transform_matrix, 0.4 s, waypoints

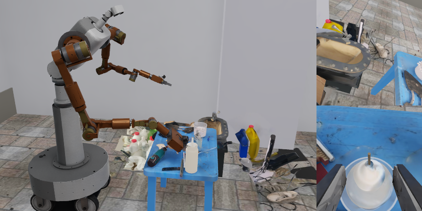R 588 -220 65, 76 5 -65, 7 -100 0, 33. L 426 453 266, 93 0 -37, 11 -96 27, 84. Camera 571 -1777 910, -10 93 -34, 99 10 0
right matrix: 0.646 0.072 0.760 0.588 0.048 -0.997 0.053 -0.220 0.762 0.002 -0.647 0.065; gripper: 0.033
left matrix: 0.357 0.106 0.928 0.426 0.295 -0.956 -0.004 0.453 0.886 0.275 -0.372 0.266; gripper: 0.084

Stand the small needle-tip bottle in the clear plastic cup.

right matrix: 0.652 0.074 0.755 0.588 0.049 -0.997 0.055 -0.220 0.757 0.001 -0.654 0.065; gripper: 0.046
left matrix: 0.356 0.104 0.928 0.426 0.294 -0.956 -0.006 0.453 0.887 0.275 -0.371 0.266
